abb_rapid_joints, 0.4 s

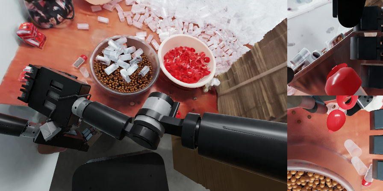R joints -21 103 -59 -32 140 -25 -37, 514 111 141, 15 -32 -94, -94 -35 -3, 56, tips -112 -60 135, -117 -122 137, -94 -143 136, -70 -162 128. L joints -132 -95 -163 36 -164 93 -122, 526 92 68, 89 -46 8, -46 -89 4, 22, tips -110 68 129, -102 104 125, -71 113 124, -48 131 116. Camera 381 -46 585, 30 -17 -94, -14 -98 13
T_ROB_R: MoveAbsJ [-21.4,103.2,-59.0,-32.3,139.7,-25.3,-36.6], vmax, fine, tool0;
T_ROB_R: g_MoveTo 56.2;
T_ROB_R: Set_thumb [-112.0,-59.7,134.6];
T_ROB_R: Set_index [-117.1,-122.1,136.6];
T_ROB_R: Set_middle [-93.7,-142.6,135.7];
T_ROB_R: Set_ring [-70.5,-162.2,127.9];
T_ROB_L: MoveAbsJ [-131.6,-95.1,-163.0,35.8,-163.5,92.6,-121.6], vmax, fine, tool0;
T_ROB_L: g_MoveTo 22.0;
T_ROB_L: Set_thumb [-110.4,67.9,129.4];
T_ROB_L: Set_index [-102.3,104.1,124.8];
T_ROB_L: Set_middle [-71.0,113.2,123.7];
T_ROB_L: Set_ring [-48.3,131.2,116.3];

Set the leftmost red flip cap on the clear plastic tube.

T_ROB_R: MoveAbsJ [-19.2,100.8,-53.2,-36.6,141.1,-24.9,-43.2], vmax, fine, tool0;
T_ROB_R: g_MoveTo 60.9;
T_ROB_R: Set_thumb [-112.1,-58.5,135.3];
T_ROB_R: Set_index [-120.2,-125.8,137.0];
T_ROB_R: Set_middle [-96.9,-146.8,136.4];
T_ROB_R: Set_ring [-73.1,-165.9,128.4];
T_ROB_L: MoveAbsJ [-131.5,-91.7,-162.0,29.8,-164.7,90.1,-122.5], vmax, fine, tool0;
T_ROB_L: g_MoveTo 21.5;
T_ROB_L: Set_thumb [-109.9,67.3,129.9];
T_ROB_L: Set_index [-102.2,104.1,125.6];
T_ROB_L: Set_ring [-48.5,131.5,116.4];
